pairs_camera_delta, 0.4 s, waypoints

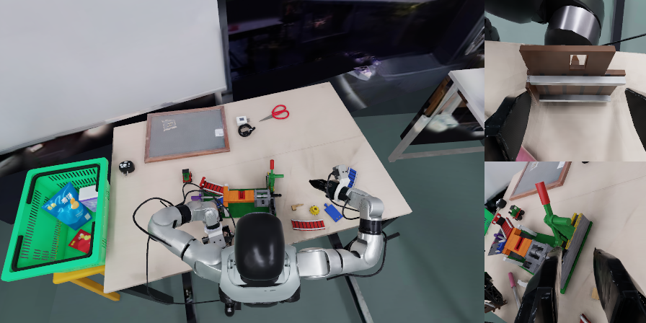R 259 73 1018, -67 -28 69, 72 -5 69, 27. L -83 321 1055, 18 87 46, -94 28 -16, 72. Camera 1095, -2 -51 -86

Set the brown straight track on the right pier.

R: position x=+0 y=+0 z=+0 grip=+1 | L: position x=+2 y=+1 z=-2 rotation rx=-0.1 ry=+1.0 rz=-0.6 grip=-1
